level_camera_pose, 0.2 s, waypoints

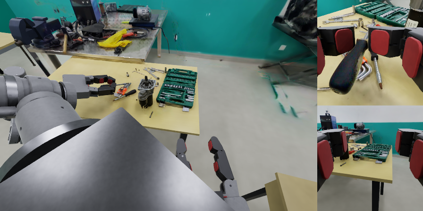R 138 472 233, -6 -3 100, 100 1 6, 106. L -270 570 687, 83 34 44, 45 4 -89, 2. Base. Head 46 48. Camera 677, 0 75 67, 100 0 0
R534618308494497600600501506106 L433643422583534544545504411002 B500500500 E500500

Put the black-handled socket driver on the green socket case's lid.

R534618308494497600600501506105 L434642424583534544545504411000
